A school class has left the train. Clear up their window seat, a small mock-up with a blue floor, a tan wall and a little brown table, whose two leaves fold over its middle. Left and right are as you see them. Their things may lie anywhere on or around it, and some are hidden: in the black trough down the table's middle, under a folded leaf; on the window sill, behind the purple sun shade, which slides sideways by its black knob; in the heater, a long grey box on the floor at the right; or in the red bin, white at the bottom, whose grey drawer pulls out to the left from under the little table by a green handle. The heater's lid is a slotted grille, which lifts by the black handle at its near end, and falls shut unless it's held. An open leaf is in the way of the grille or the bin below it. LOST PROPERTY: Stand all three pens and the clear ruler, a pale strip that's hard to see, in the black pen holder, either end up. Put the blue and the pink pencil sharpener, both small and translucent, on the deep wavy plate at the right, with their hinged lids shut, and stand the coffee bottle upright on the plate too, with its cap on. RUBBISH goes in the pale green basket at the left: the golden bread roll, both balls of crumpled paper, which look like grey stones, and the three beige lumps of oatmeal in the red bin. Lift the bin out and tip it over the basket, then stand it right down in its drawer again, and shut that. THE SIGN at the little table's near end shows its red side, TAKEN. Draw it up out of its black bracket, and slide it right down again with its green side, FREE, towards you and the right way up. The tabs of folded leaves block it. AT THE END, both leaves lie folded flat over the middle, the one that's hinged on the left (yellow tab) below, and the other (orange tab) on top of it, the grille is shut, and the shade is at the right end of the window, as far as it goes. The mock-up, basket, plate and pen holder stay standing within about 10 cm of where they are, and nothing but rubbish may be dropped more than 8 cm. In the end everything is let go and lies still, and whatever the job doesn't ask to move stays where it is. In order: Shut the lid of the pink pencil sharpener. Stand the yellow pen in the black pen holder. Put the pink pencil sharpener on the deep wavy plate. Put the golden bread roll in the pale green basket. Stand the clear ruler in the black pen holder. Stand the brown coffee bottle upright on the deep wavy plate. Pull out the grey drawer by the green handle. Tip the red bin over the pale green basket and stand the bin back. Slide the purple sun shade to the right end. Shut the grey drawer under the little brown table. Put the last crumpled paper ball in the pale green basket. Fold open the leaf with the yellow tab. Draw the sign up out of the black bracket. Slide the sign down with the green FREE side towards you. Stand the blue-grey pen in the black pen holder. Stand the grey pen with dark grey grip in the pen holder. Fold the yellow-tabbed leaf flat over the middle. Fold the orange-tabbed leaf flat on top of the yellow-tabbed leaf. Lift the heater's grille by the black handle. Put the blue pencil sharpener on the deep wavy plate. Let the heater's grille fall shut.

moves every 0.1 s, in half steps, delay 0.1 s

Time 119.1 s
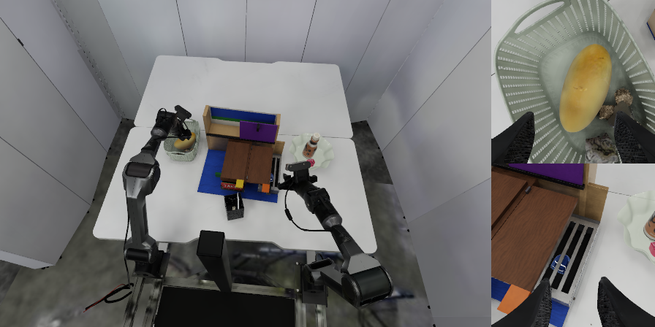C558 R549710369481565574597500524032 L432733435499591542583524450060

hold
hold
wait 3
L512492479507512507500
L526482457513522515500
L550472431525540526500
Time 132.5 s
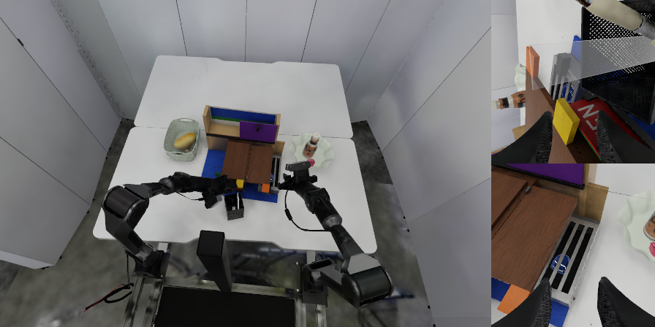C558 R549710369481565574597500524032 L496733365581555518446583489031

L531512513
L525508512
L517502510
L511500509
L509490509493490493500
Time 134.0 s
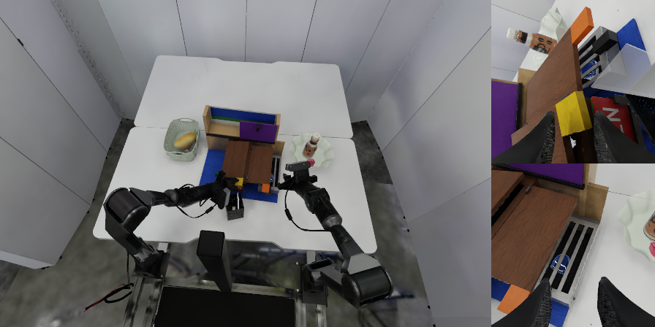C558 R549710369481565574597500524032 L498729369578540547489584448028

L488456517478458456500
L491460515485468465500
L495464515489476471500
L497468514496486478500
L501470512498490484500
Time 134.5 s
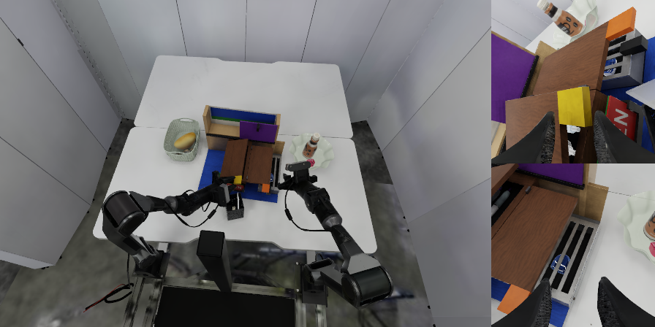C558 R549710369481565574597500524032 L496726370573534560516576437028

L503472512501494486500
L503474512503494488500
L503474512503496488500
L503474512503496488500
L503476510503496490500
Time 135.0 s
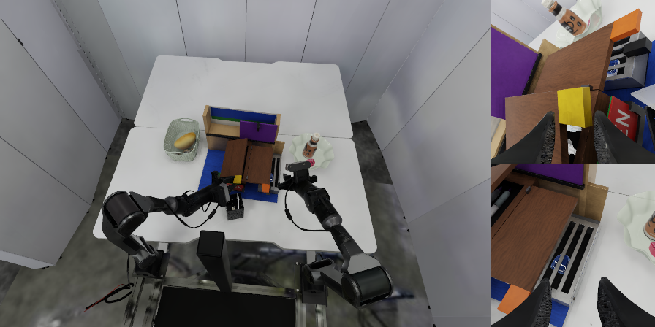C558 R549710369481565574597500524032 L496726370572533561519575437028

L505480508503498492500
L503484506503498494500
L503488506
L502490504
L502494502
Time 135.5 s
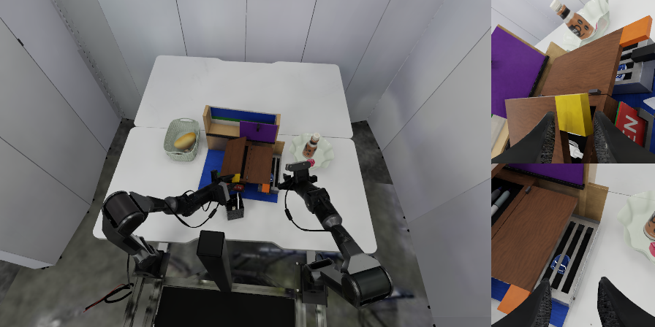C558 R549710369481565574597500524032 L496724371573530562522575438028

L502496502
hold
hold
hold
hold
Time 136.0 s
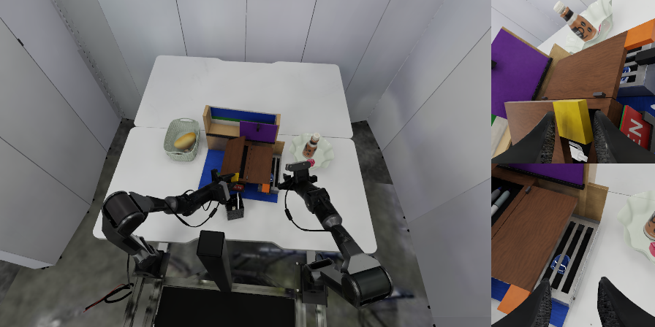C558 R549710369481565574597500524032 L497723371573528562523575439028

L500504498
L500504498
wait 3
L496498500493494495500
L492494503489486489500
L484486506477472474500
L480480506468462463500
L472478505462452456500
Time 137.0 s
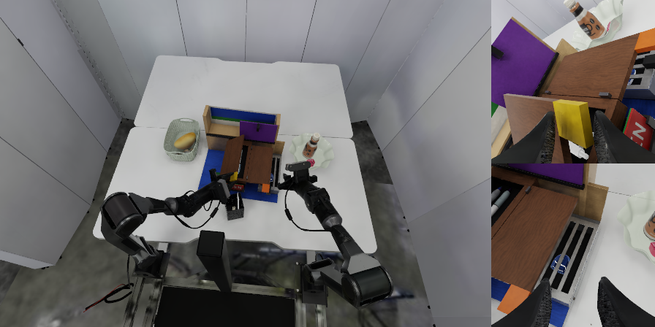C558 R549710369481565574597500524032 L495721372569527567535569436028

L468478505461448452500
L462480506463442447494
L458480504462440443494
L448482505464440437493
L440486506466440435495
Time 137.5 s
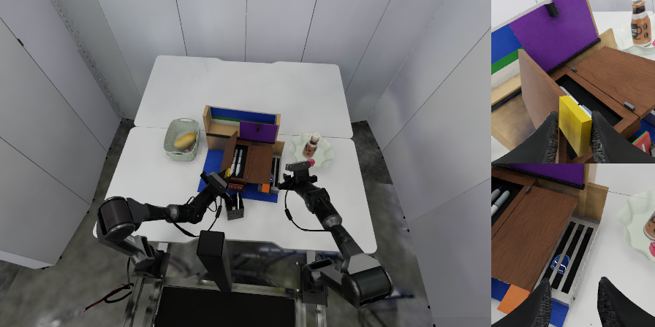C558 R549710369481565574597500524032 L489716373548526584578532446022

L434496506467450429495
L430506505467460425500
L430518503468470419500
L426534503466476419500
L432548503466480417500
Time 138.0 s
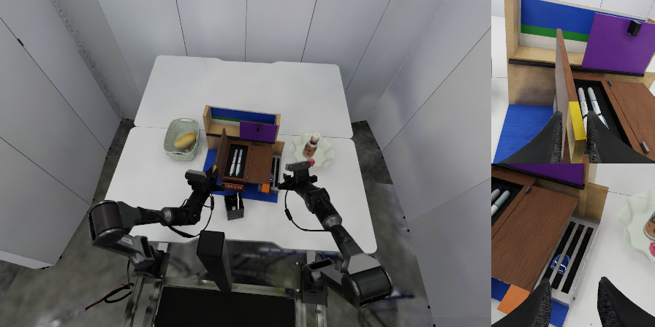C558 R549710369481565574597500524032 L475713376531524592593474476016

L438558500466484417500
L449572495464486417500
L457578492462486419500
L467586491456482422500
L473594489452482424500
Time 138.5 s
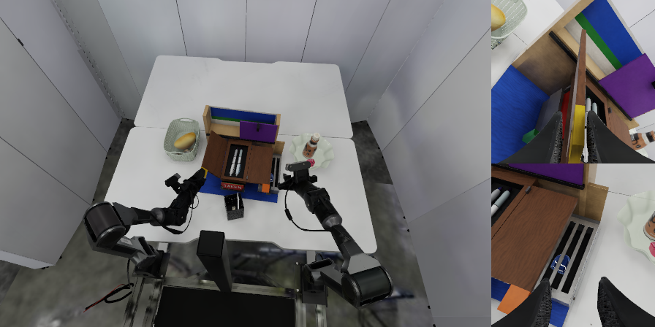C558 R549710369481565574597500524032 L462721378530524592560420501016

L483592486455482432500
L490588483460484436500
L496570482469490455504
L498556482477494468500
L497536474485500487507
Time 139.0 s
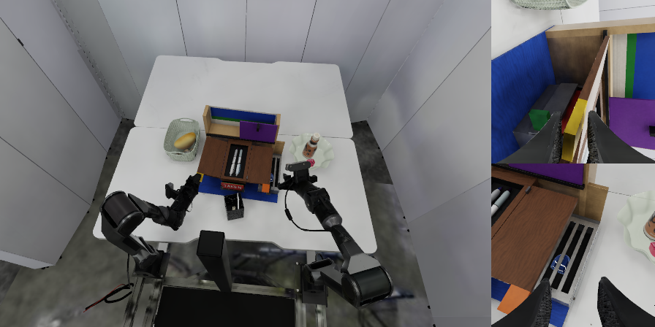C558 R549710369481565574597500524032 L459733378530530591514405527018

L493524467490502499505
L487516449493504507500
L484506437493506507500
L483506445495504507500
L486512455495504509500
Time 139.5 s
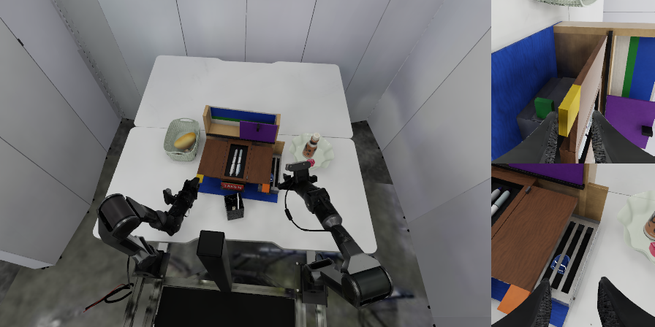C558 R549710369481565574597500524032 L457732372531530590507405530024

L491520469493506511500
L494522476493506511500
L496522482493506511500
L498526482493506511500
L498526482493506511500
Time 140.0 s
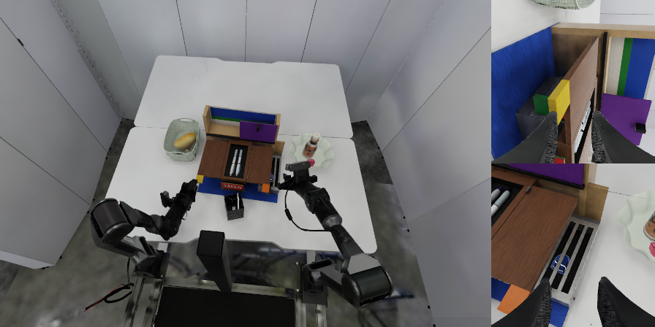C558 R549710369481565574597500524032 L456731370530530591506405529024

L498526482493506511500
L499522486493506509500
L499518492495504507500
L500512496496502504500
L500506498
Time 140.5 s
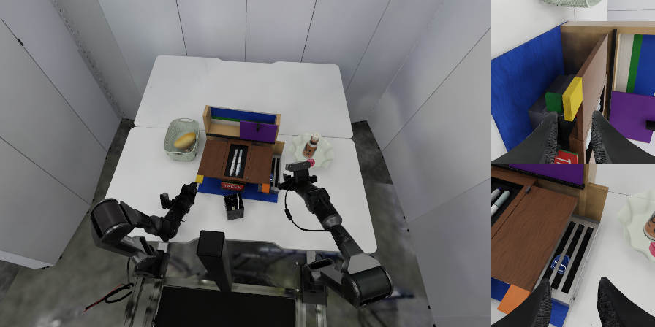C558 R549710369482565574597500524032 L456733368531533589510406532024

hold
hold
hold
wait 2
L517496490501514512500
L534492483502528524500
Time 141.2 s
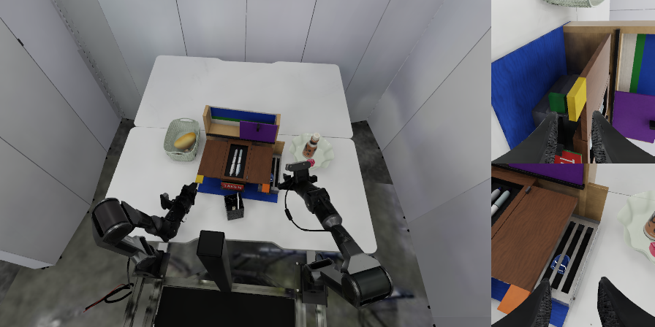C558 R549710369482565574597500524032 L456734367531534589512406532024

L560488474506548542500
L580482472507562552500
L587476484512568559500
L584474494512568565500
L573472509515566567496
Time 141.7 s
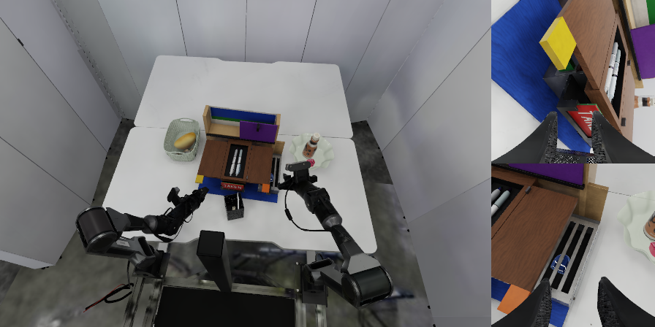C558 R549710369482565574597500524032 L468733362548546575551416518024

L566468516515566567500
L560466522514568565495
L556464523514570563500
L553468525512572559500
L549472525510574559500
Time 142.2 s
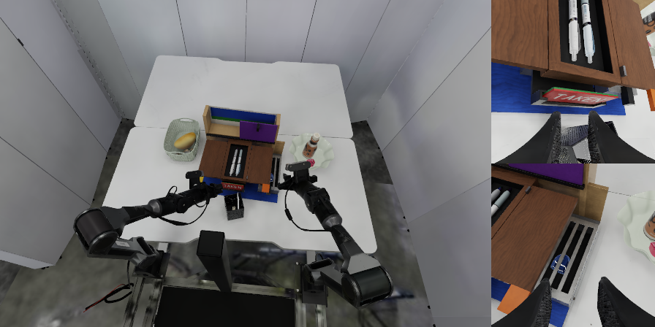C558 R549710369482565574597500524032 L482728365555564553582447478018

L545476526512576557500
L541480526511578555500
L539488524511578551500
L535492525511578551500
L530496521511580549500
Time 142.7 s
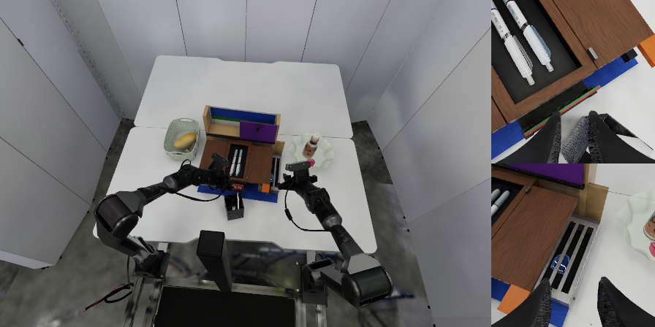C558 R549710369482565574597500524032 L492726369550582528570481431018

L528500517511582547500
L527504509508584541500
L528508499504586538500
L527510491501582534500
L525510486499578530500
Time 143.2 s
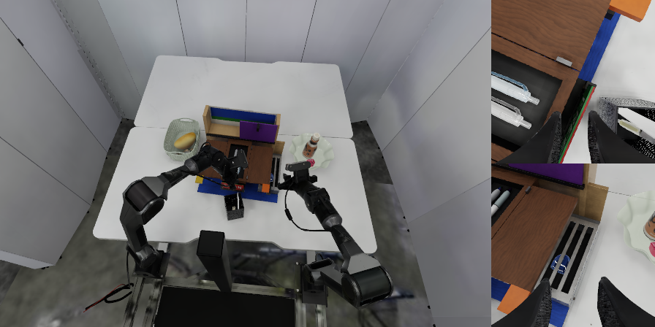C558 R549710369482565574597500524032 L499729372533594508521501402018

L517506486498558520500
L511500489499542512500
L505494493499520506500
L504490498500508502500
L502488500
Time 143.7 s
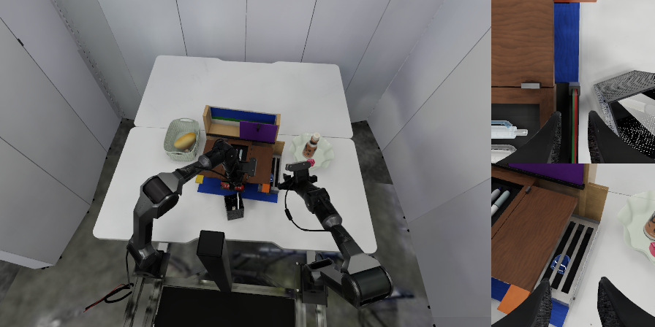C558 R549710369482565574597500524032 L501733370522598497487500401018

L502486500
L502486500
L502486500
L502490500
L502492500
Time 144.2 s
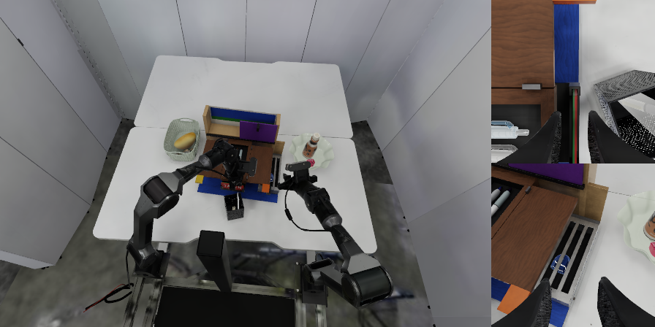C558 R549710369482565574597500524032 L502732370521598497486500401018

L502494500
L500496500
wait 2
L502506500
L504514498
L506528497
L506540495
L508544497
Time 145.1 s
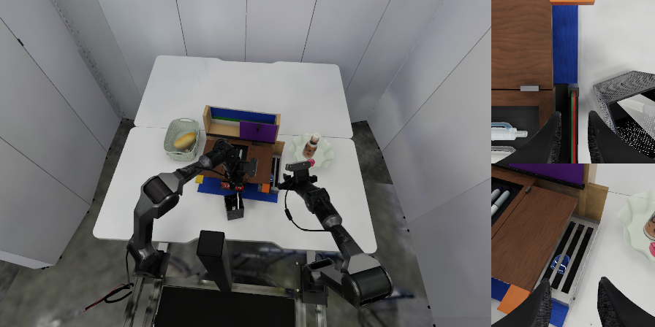C558 R549710369482565574597500524032 L502733370522598497486500401018

L508544497
L508540497
L506536497
L504528498
L504524498
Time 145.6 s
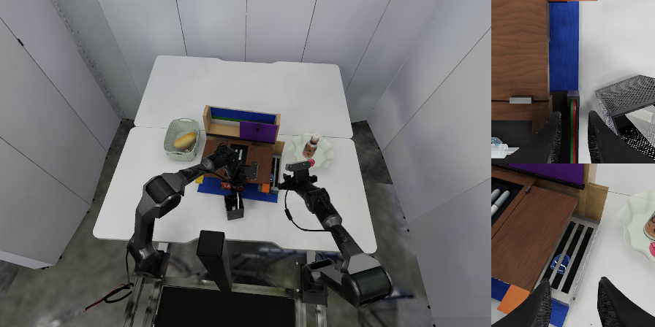C558 R549710369482565574597500524032 L503738370522598498486501401018

L502520498
L502518498
L502516496
L502516496
L502516498498502500482
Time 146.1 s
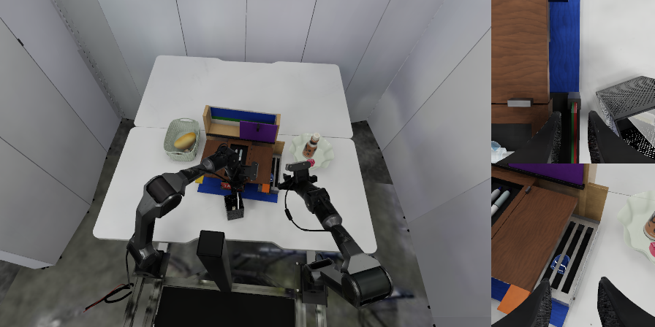C558 R549710369482565574597500524032 L503739370522598498486501401018

L502516500498502500482
L500512500498502500494
L500510500
L500512500
L500512500
L500504500
L500494500
L500482500
L498470500
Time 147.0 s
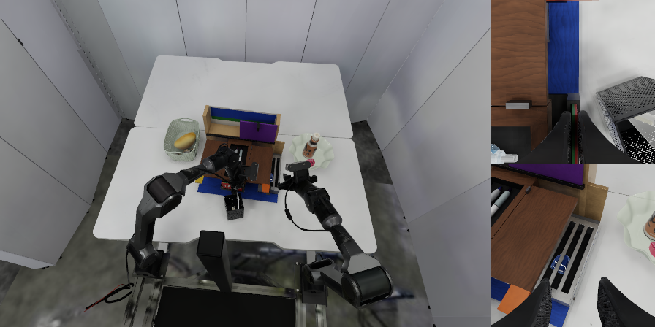C558 R549710369482565574597500524032 L503739370522598498486501401003

L498454500502500498497
L498440500
L489426495516508500497
L483416492528516503497
L471422487542532514497
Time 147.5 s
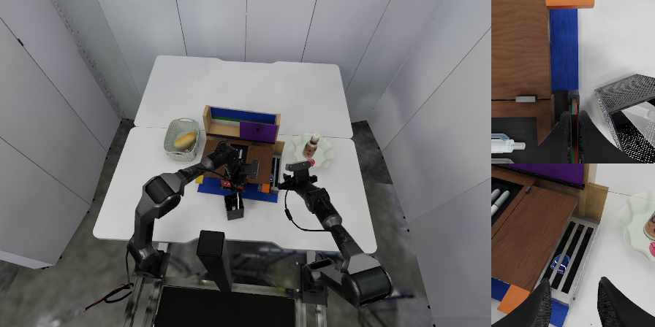C558 R549710369482565574597500524032 L503733370522598500483503402003

L458438484551544525497
L451460489554556535497
L449472493552562541497
L454480498551566545497
L458484502549566546497
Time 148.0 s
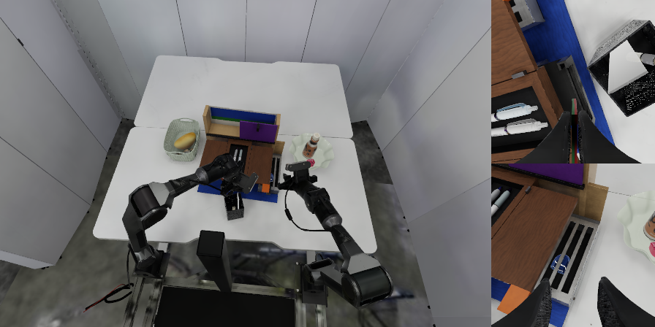C558 R549710369482565574597500524032 L496725366507597524448524418003

L460486504547568548497
L462488504545568548497
R470494497495504509500 L462490504541570550497
R439490496489506515500 L462490504539570550497
R393482492478514526500 L462490506537570553497
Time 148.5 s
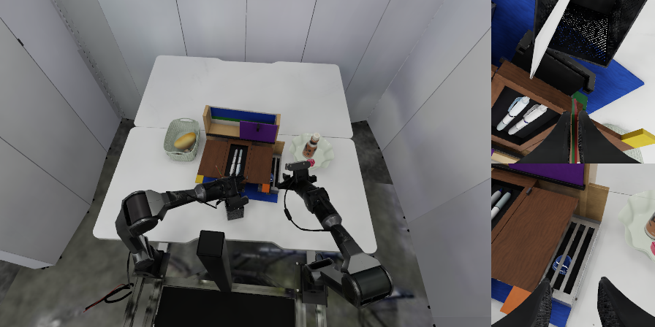C558 R547710369481565573597503523032 L487726364493587549410515460003

R364480489473522533500 L462490506535570553497
R350480484471532535492 L464490505533568555497
R347480481471536533492 L464492505534568557497
R347482479473542531493 L466490505531564553497
R349482476475544531500 L468490505529558551497
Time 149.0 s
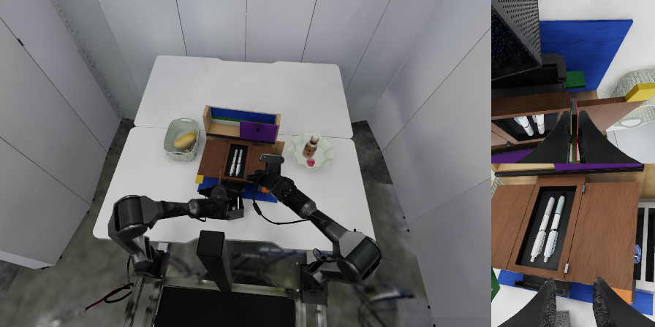C558 R517705368477572565596527504024 L480728364492572569402481508003

R363486477480544526500 L480486506522544538497
R377490478484542524500 L487484507519530526497
R414494484487532515500 L495482507511518513497
R443496488491524511500 L499482506509510505497
R475498492496514504500 L501484506506504501497
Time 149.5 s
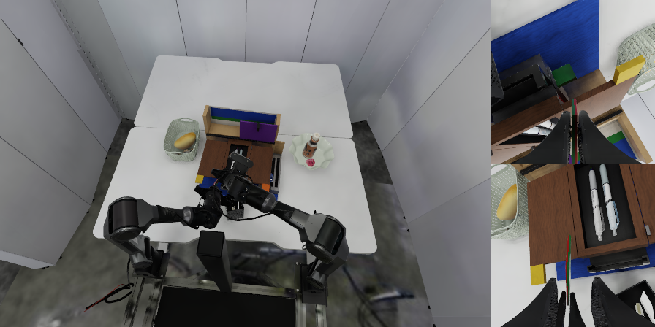C558 R489702364480576562587542476022 L476729364495564577413459528003

R494500497498508500500 L500484504506502499497
L500484504506502499497
R504500498 L500484504506502499497
R504502498 L498486504
R504502498 L498490504
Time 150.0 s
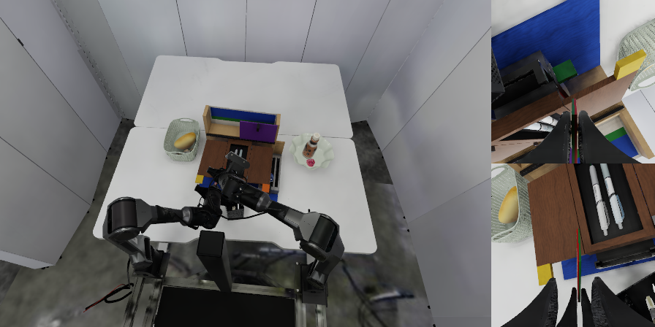C558 R487702364482577562585544471022 L476728364496563578414459529003

L496494502
L496498502
hold
hold
hold
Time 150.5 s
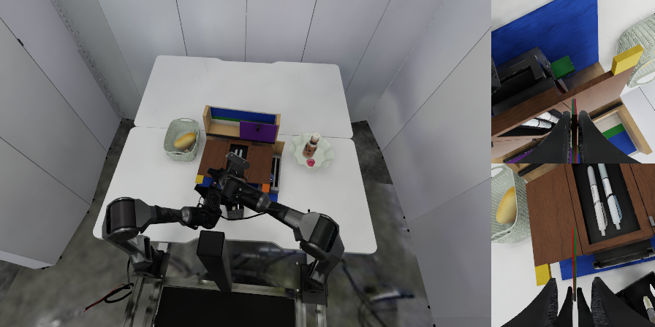C558 R487702363483577562586543471022 L476727364496562578414459529003

R499508506
R497516512
R494528525
R489536533
R490540537
R491540535
R493532531
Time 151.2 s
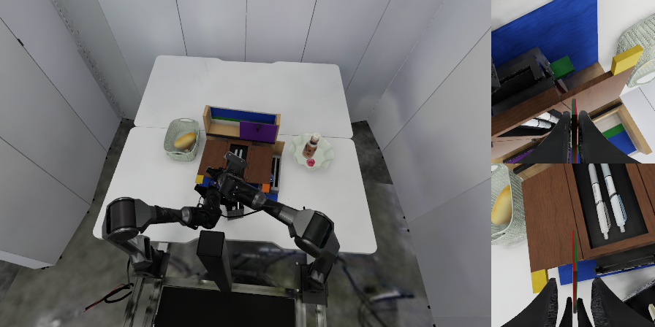C558 R486708368483577561586542471022 L476727364496562579414458529003

R495526527
R496518518
R497512514
R499508508
R499504506
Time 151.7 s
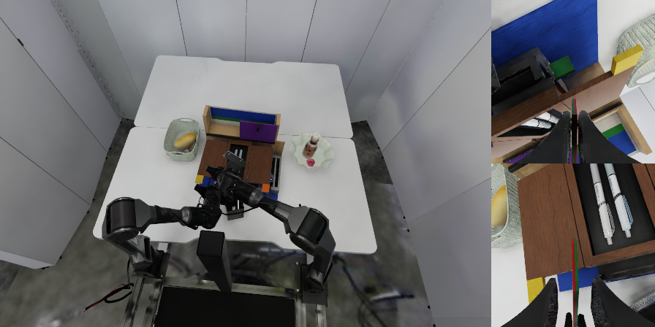C558 R485712371483577561586542471022 L476727364496562579414458529003

R501504506502498502478
R501504506502498502478
R500502504502500502491
R500500504
R502500504
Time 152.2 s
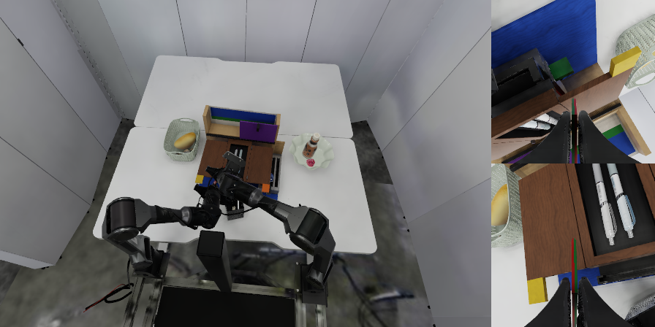C558 R484713371482577562586542472003 L475727364496562578414458528004

R502500504
L504498498
L504498498
L504498498
L504498498
L504498498
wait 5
L502500500500502500519
L502500500500500500519
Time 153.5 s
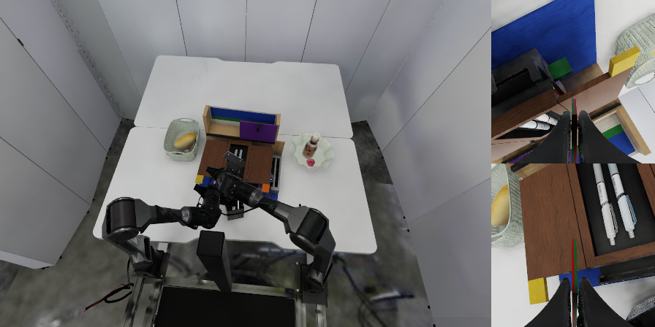C558 R484713372482576562586543472003 L475727364496562579414458528006

L502500500500500500513
R491500491 L496500502
R489500489 L494502503
R491500491 L494502503
R491500491 L494502503
R493500493 L494502503
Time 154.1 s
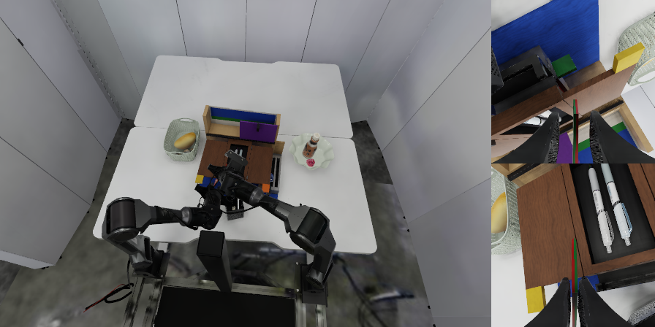C558 R486713373484576563585543471003 L476727364497562579414458529021

R495500494 L494502503
L495496492
L498488482
L501476466
L503466451
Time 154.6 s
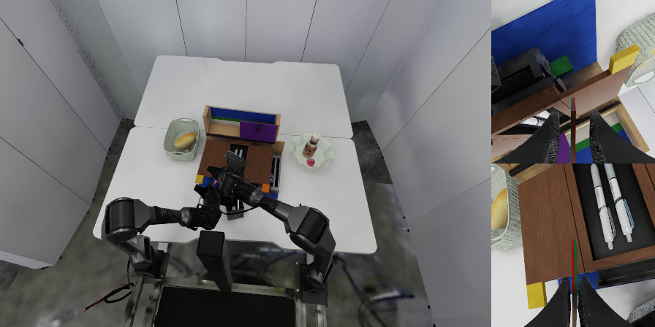C558 R485713372483576563586543471003 L476726363496562579414458528021

L504468457
L503474468
R508502499489508513497 L488492479495490488500
R514506499478518524497 L475504486490478477500
R524510498464534542497 L457516490486458457500
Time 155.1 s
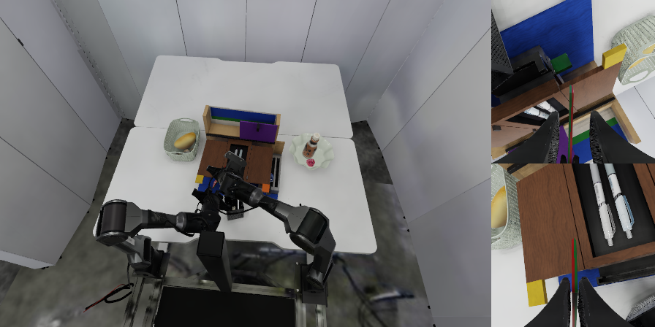C558 R485714372482578560584544469003 L475721356495562578412461526021

R536508499455546555497 L439528492481444448500
R540510498448554561497 L433532492480436440500
R538512496444558562497 L435530494480434438500
R536514495441558558497 L440526498484434435505
R536516495439558554497 L442522500486434437505
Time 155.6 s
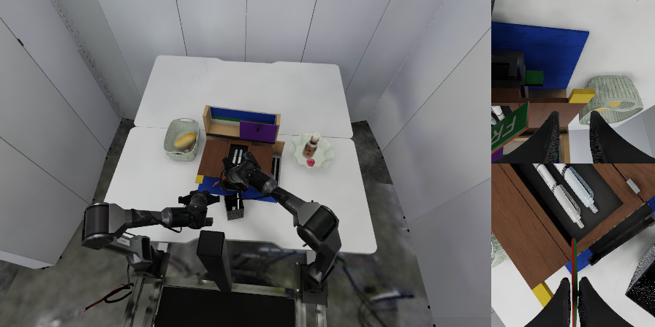C558 R492717371470587540550550429003 L462724356490573567401497489022

R538518494435558553497 L448516503488434435505
R539522492430558549497 L452512507490432435500
R537534490432554545497 L459506510492432435500
R535546493433550539497 L461502510494434434500
R526554495447538529497 L467496511497434432500
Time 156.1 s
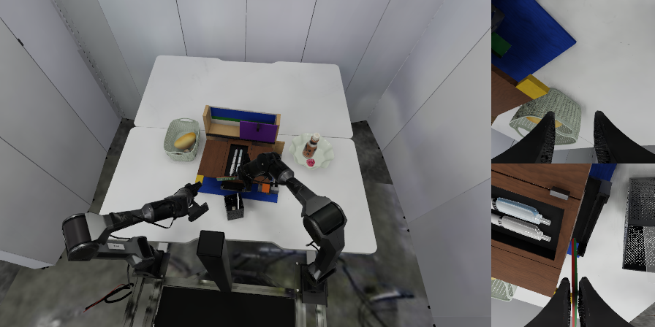C558 R499721371452586518503523403003 L450725358493581558425534443027

R518556496460526520497 L469494513497434432500
R510540495477514510497 L473492517497434432505
R506528495486508505497 L478488518497434432505
R506516497492504503497 L488486519497434432500
R506510497496504502497 L494484523497432432500
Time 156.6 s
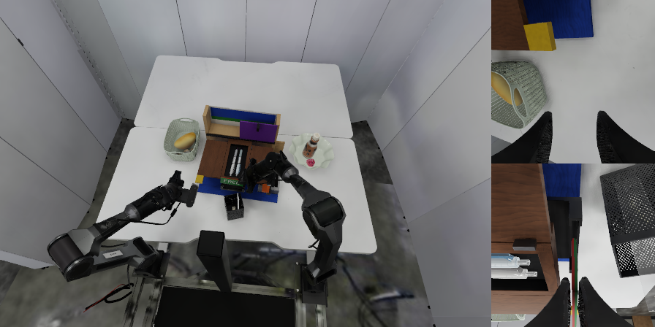C558 R502729371445583508488502401003 L442723361502583555481555418032

R506508499 L505480530495432432500
R504506500 L512474537495430432500
R504502500 L524468544493430432500
R504502502 L531470547491430433500
R504502500 L541470550489430433500
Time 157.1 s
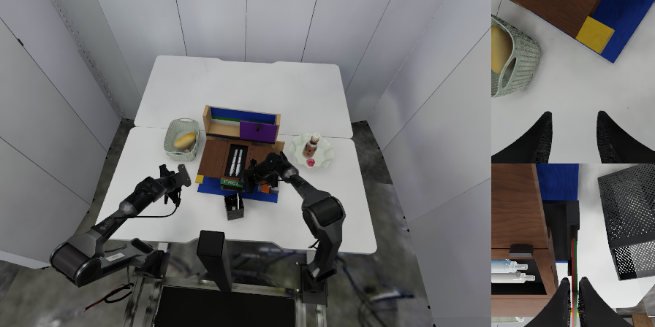C558 R502730370445583508487501401003 L441719366510583554544545422032

L545472554485430433500
L547470552486436435500
L549472549486440439500
L538480539490456455500
L529484531493468467500
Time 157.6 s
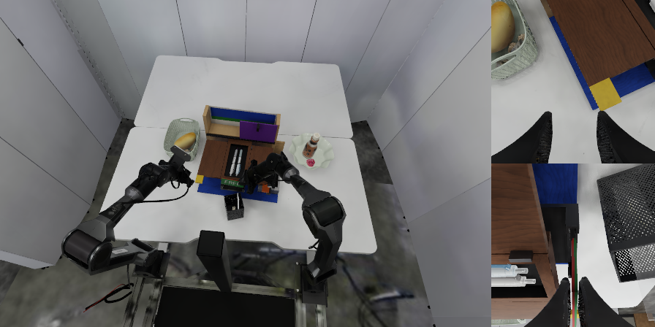C558 R502731370445583508486500401003 L449715375520583552586511449032

L518490520498482482500
L512492515501490490500
L507494511501494494500
L507496511
L505496510
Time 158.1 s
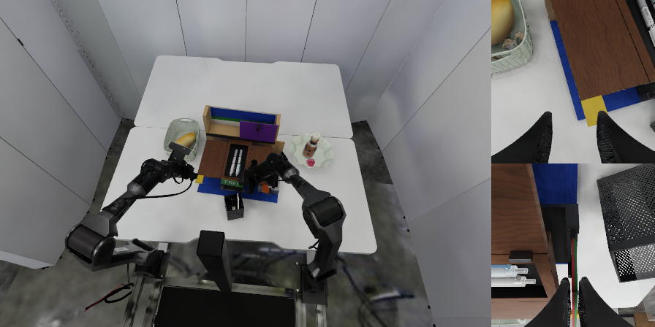C558 R502731370445583508486500401003 L451714377522583551591501459032

L505496510
L505496510
L505496508
L503498506
L502498502
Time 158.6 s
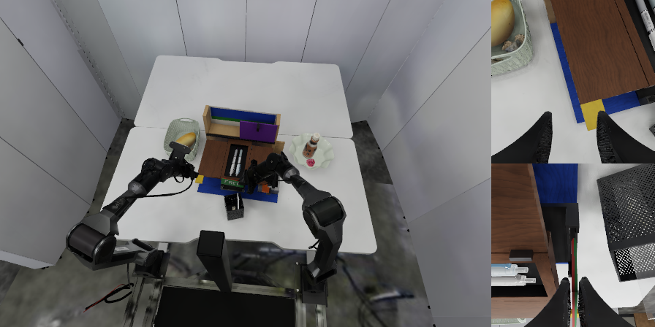C558 R502731370445583508486500401003 L452714378523582552592500460032

hold
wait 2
R500502500
R498506498
R498508496
R498510496
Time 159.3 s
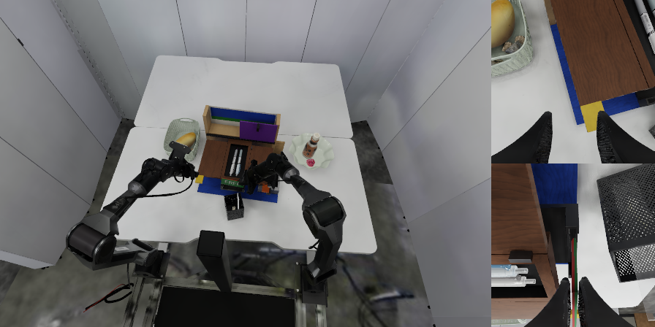C558 R502731370445583508486500401003 L452713378523582552592500460032

R498512498
R498512498
R498510502
R498510502
R498508504
